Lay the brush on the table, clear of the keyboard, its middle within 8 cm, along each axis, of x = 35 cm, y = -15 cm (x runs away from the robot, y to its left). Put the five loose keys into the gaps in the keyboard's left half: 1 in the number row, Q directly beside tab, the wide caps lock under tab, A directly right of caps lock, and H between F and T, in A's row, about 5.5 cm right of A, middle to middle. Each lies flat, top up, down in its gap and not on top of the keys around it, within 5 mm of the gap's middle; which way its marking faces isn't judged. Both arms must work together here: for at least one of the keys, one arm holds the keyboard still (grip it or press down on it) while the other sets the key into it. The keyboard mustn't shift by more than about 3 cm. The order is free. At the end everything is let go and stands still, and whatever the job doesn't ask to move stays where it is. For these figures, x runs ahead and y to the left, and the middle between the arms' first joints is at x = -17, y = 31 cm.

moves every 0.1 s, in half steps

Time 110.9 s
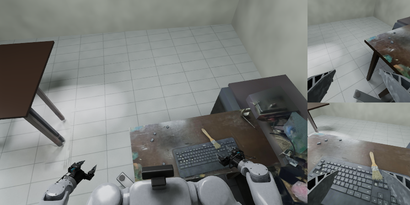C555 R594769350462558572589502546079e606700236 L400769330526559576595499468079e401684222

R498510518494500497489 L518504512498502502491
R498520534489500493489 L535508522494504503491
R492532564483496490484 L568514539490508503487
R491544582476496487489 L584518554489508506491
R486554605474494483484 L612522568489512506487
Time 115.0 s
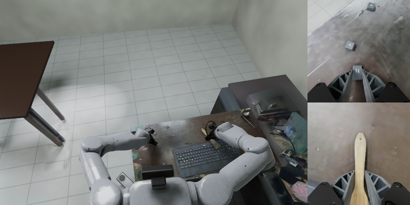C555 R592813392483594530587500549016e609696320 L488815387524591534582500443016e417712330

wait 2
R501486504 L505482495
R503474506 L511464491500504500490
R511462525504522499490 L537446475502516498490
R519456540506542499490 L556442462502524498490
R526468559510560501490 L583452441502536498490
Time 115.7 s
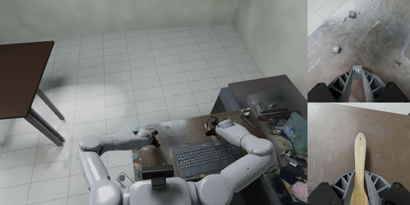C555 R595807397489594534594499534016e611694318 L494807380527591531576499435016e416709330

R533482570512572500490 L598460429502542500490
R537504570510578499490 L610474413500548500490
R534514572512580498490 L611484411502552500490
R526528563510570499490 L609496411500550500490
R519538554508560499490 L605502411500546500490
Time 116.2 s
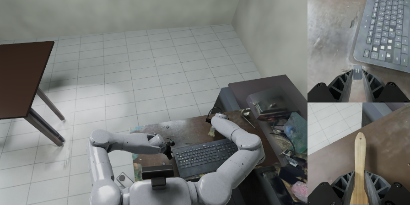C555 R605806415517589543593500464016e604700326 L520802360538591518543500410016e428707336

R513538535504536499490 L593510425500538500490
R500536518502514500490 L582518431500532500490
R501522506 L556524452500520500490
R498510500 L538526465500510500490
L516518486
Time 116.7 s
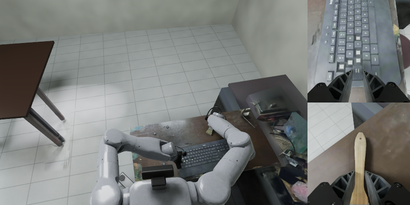C555 R607812420524588541586501448016e597707332 L538807345541591509521500402016e442711339

L507506493
hold
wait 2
R498504502 L500502502
R498508502 L498504502
R500512500 L496510501
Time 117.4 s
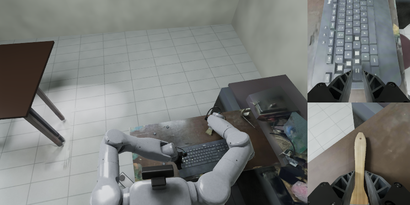C555 R607813420524588541586501449016e597707332 L538808345541591510521501402016e443711339

R500514500 L498512500
R500512500 L498512500
R498510498 L500508498
R500504498 L500504498
hold
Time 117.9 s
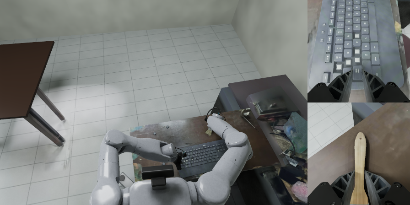C555 R607815420524588541586501449016e596709333 L538810345541591509521501402016e443712339

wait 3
R500500500498500500516 L500500500498500498514
R500500500498500500516 L500500500500500498506
R500500502500500500514
hold
hold
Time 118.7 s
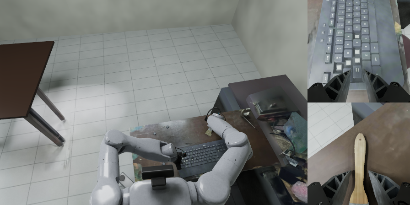C555 R607815420524588541586500449031e596708332 L538810346542590509521500402022e442712339

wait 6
R499482494 L493486509
R499462490500498500500 L484472518498498500500
R499442464506486499500 L462466551500492500500
R500434437512474500500 L445470576502488500500
R500446395515462504495 L425478601502482502500
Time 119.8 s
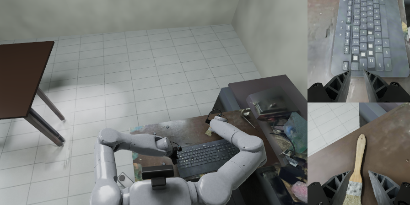C555 R605806414520586546591501459031e606701324 L531805352541591509525499403022e437708339

R499454373519456506495 L418484612502480500500
R498472349521450505489 L409492623504478499500
R497482341523444505492 L401500624502476502500
R500498333521442505487 L403506620502476502504
R502506332521444505491 L408510615502476502500
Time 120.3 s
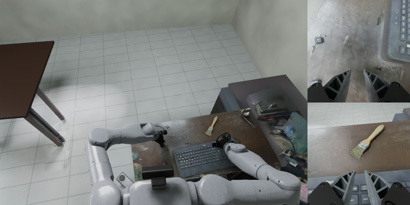C555 R600798376482573566598507519014e621695283 L507804383539591518544499410024e427704337

R503520338521444505490 L419516602502478502500
R502530348521444503495 L427520590502480502500
R507542370516450500492 L448524561500486502500
R504550391514454500500 L465524541500490500500
R499550432510462501500 L488516518
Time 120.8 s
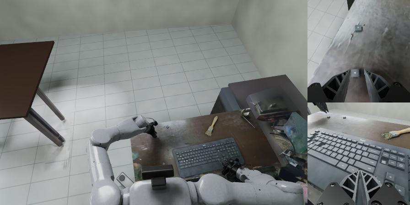C555 R599804347451559564580502560000e622695277 L494809399536591523554500416025e427706336

R497552460506468499500 L495506507
R492532485502480500500
R492520487496490499500
R497504494
R501500496
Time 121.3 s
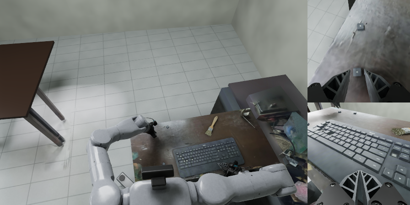C555 R599811342443558558572501570000e620698293 L493810399535591523555500417025e428707336

hold
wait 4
R502506498497500496500 L500504502
R505510493495500495500 L500510502500496500500
R505508495 L500520500
R505508495498502498500 L500524498500496500500
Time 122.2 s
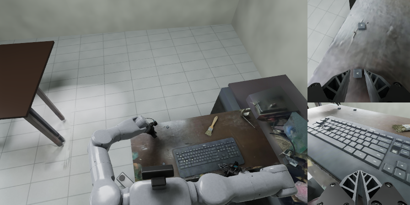C555 R600812341444560557572500570000e620698293 L493812400535591524557500418025e429708336

R503508496496500497500 L500522500
R503508496 L500518498
R502504500 L500510498500500500475
R502504500 L500506498500500500475
R502504500 L500504498500500500485
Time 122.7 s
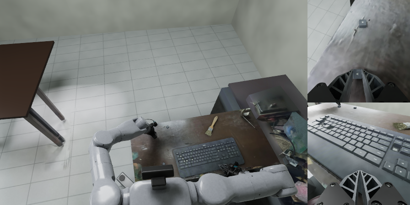C555 R600813340445561556571500570000e620698293 L493814400535590525557500418015e430710336

R502504500 L500504498500500500485
R502504500 L500504498498500502485
R502504500 L500504498
R502504500 L498504498
R502504500 L497504496
R502504500 L497504496
R502504500 L497504496
R502504500 L497502496
R502504500 L497502496
R502504500 L497502496
R502504500 L498502498
R502504500 L498502498
R502504500 L498502498
R502504500 L498502498
R502504500
R502504500 L505484491
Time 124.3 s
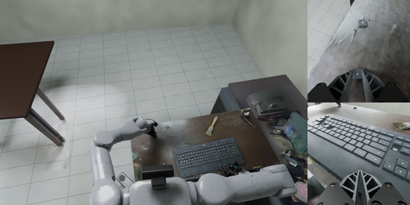C555 R600813340445561556571500570000e620698293 L493814400534591524557500418015e430710336

R502504500 L510464485500502500490
R502504500 L542446464502508498490
R502504500 L564436453504514497490
R502504500 L593446423503520496490
R502504500 L602456414503522496490
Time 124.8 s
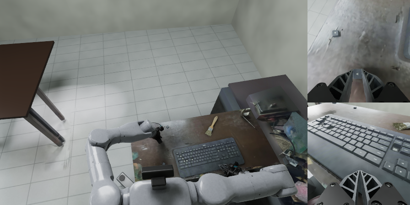C555 R600813340445561556571500570000e620698293 L505805385536591520549500413015e428705336

R502504500 L615470396501526496490
R502504500 L621474395502528498490
R502504500 L621486391499528496490
R502504500 L615494396501526496490
R502504500 L601504406502522498490
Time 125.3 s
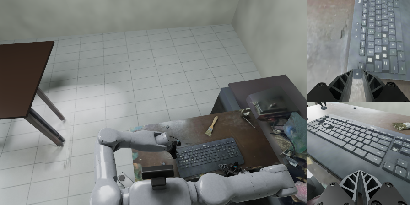C555 R600813340445561556571500570000e620698293 L529803361539591513530500405015e436708339

R502504500 L593508413499518496490
R502504500 L569514440499510496490
R502504500 L550518463
R502504500 L525510489e524504501
R502504500 L514500498e512494502
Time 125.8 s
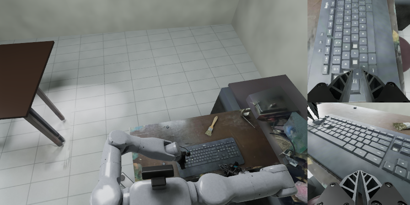C555 R600813340445561556571500570000e620698293 L543808346541591508522499402015e447714339

R502504500 L506494511
R502504500 L506492511
R502504500 L505492509
R502504500 L507492509
R502504500 L505494507
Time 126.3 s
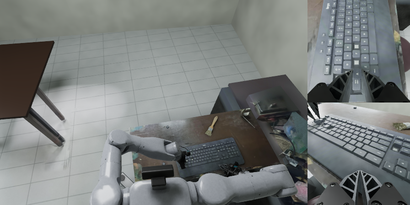C555 R600813340445561556571500570000e620698293 L544808346541591509522500402015e448713339

R502504500 L505494505
R502504500 L502496502
R502504500
R502504500
R502504500
R502504500
R502504500 L502502500
R502504500 L502506500
R502504500 L502510500
